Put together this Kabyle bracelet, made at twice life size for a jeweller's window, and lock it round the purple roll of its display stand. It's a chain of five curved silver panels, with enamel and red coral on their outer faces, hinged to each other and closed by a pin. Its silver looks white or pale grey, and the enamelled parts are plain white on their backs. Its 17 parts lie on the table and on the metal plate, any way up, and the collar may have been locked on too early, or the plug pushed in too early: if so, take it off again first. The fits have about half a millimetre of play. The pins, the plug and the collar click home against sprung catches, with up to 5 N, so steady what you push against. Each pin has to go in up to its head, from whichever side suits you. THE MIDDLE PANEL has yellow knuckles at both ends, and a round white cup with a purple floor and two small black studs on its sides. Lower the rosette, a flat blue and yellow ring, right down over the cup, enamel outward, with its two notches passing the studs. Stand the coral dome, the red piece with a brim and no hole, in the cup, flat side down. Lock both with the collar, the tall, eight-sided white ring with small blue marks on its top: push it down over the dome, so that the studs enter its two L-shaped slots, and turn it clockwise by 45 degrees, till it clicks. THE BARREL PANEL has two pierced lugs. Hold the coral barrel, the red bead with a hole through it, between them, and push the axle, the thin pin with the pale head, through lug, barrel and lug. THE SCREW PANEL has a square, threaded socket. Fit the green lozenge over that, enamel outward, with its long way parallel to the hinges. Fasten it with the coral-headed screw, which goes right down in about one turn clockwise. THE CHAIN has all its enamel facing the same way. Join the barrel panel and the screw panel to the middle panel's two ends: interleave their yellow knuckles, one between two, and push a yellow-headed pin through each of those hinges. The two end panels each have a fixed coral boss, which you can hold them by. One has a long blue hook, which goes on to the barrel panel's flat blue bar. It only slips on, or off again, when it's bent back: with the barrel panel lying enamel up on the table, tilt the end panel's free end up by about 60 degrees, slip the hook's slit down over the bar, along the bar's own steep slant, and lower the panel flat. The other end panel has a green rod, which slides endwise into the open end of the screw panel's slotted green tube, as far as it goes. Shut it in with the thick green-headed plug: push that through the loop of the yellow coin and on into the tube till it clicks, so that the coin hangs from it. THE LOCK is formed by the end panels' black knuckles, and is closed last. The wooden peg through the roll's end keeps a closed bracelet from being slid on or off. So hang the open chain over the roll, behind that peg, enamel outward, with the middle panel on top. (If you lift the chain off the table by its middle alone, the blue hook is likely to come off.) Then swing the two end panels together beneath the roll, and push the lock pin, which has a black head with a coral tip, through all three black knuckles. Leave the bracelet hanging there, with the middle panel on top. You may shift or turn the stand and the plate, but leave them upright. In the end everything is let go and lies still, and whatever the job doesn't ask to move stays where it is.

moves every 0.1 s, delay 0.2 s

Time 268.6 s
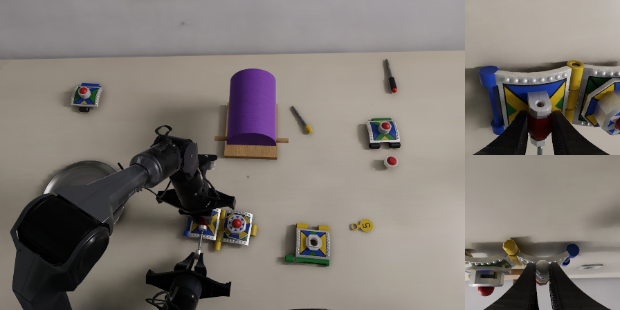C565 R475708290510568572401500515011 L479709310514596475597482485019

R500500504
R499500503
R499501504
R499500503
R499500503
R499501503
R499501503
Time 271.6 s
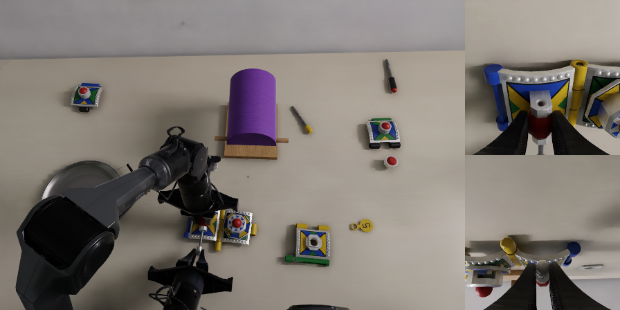C565 R476708292509569572401499513011 L479709310508597476598488485019

R500499502 L502500501500501492490
R501499503 L503499501501501506490
R501499503 L503499501502499516490
R501499503 L502499501503500520490
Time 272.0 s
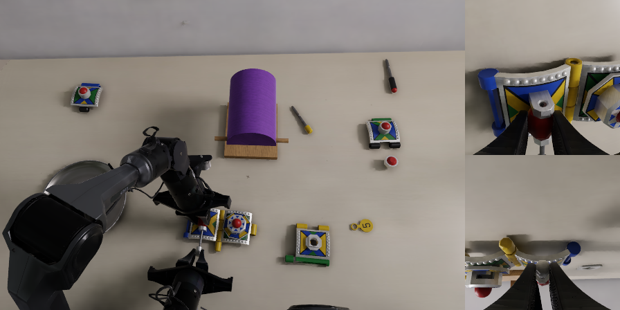C565 R475708292509569572401499513011 L478709310519595474596476486019

R500500503 L501500501501500507490
R500500503 L501501502499500494490
R500500502 L501501501497501484490
R501500502 L502501501497501480490
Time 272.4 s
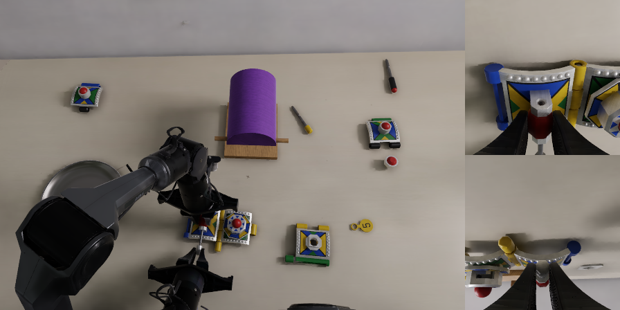C565 R476708292509569572401499513011 L479709310508597476598488485019

R501500502 L502501501499501492490
R501499503 L502500501501500506490
R501500504 L502500501503499516490
R501499504 L501500501503500520490
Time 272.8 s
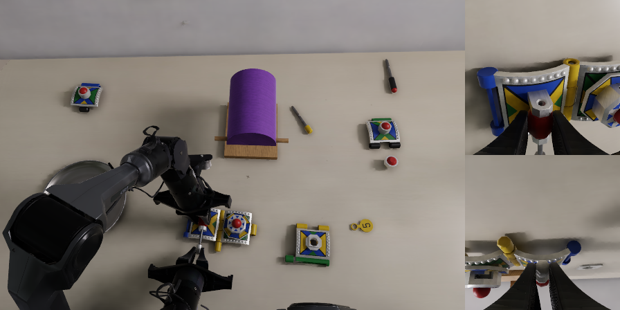C565 R476708293508569572401499513011 L478709310520594474596476486019

R501500503 L501501501501500508490
L500501501499500495490
L501501501498501491490
L501501501499501493490
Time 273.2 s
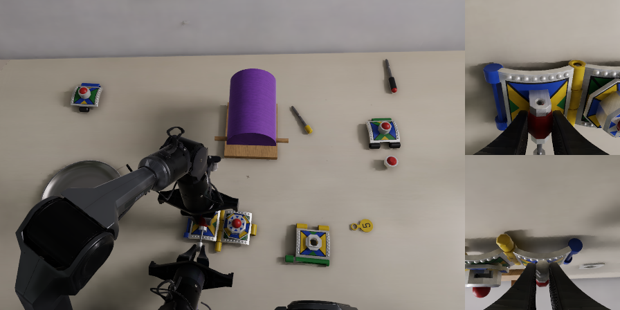C565 R476708294509569572401499513011 L479709310508597476598488485019

hold
hold
hold
hold
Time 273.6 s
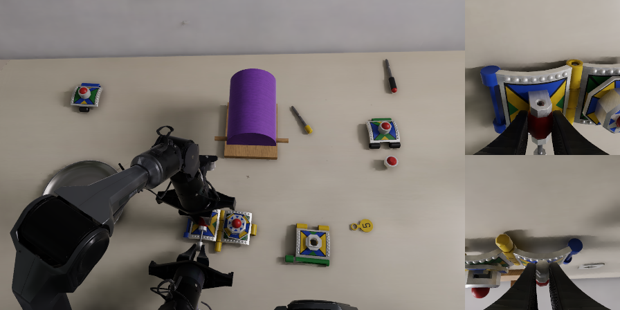C565 R476708294509569572401498513011 L479709310513596475597483485019

hold
hold
hold
R500500501
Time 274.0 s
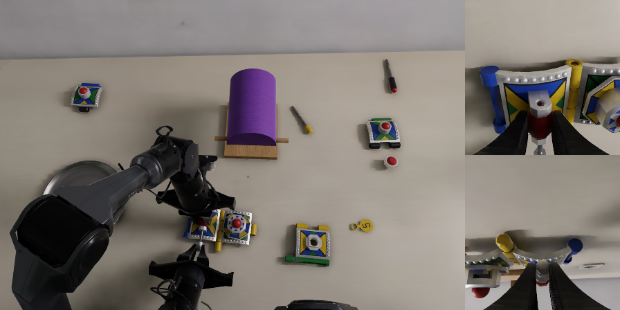C565 R476708294509569572401499513011 L479709310513596475597482485019

R500499502
R500499504
R501499507
R501500509
R501500510
R501500510 L500500499500500507490
R501500510 L499500499501500514490
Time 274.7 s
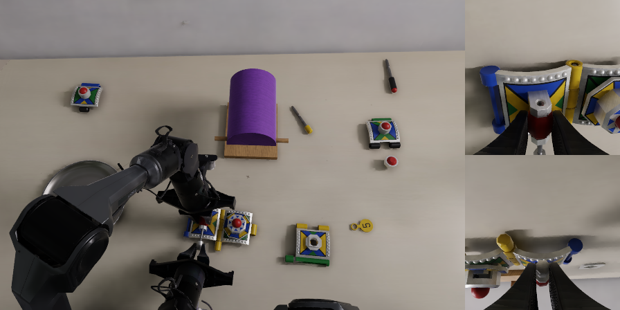C565 R476708295508569572401498514011 L479709310514596476597482485019

R501500509 L500500499500500506490
R500500505 L499501500499500495490
R500500504 L499501500497501486490
R500500504 L500501500497501481490
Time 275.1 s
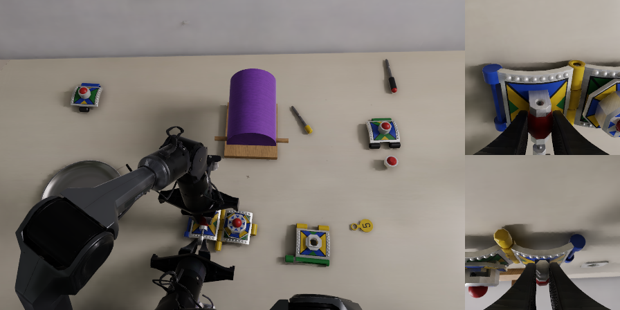C565 R476708297509569572401498514011 L479709310509597477598487485019

R500500504 L500500499499501493490
R500500504 L500500499501501507490
R500500504 L499500500502500517490
R500500504 L499500500502500521490
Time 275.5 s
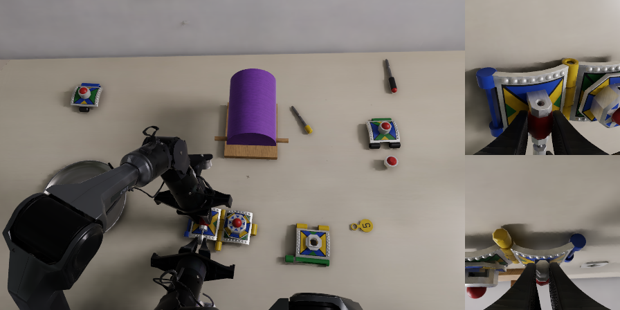C565 R477708298509569572401498514011 L479709310521594474596475486019

R500500505 L499500500500500509490
R500500506 L498501500499500496490
R500500506 L499501499498501492490
R500500506 L499501499498501495490
